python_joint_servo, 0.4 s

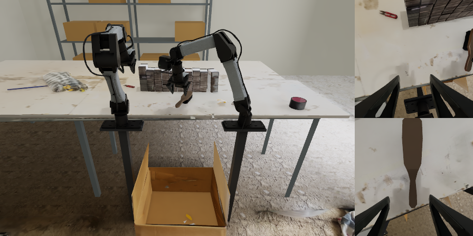R joints 63 114 95 -68 15 85, 212 19 96, 24 -8 -97, -36 -93 -2, 77. L joints 3 66 69 -71 6 12, 247 307 212, 39 -8 -92, -17 -99 1, 60. Camera -908 30 560, 87 0 -49, 0 -100 0
right.servo_j([1.105, 1.997, 1.652, -1.186, 0.257, 1.477])
right.gripper.move(0.077)
left.servo_j([0.060, 1.150, 1.212, -1.235, 0.100, 0.211])
left.gripper.move(0.060)

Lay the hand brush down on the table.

right.servo_j([1.110, 2.003, 1.648, -1.201, 0.269, 1.481])
right.gripper.move(0.075)
left.servo_j([0.063, 1.152, 1.215, -1.236, 0.103, 0.213])
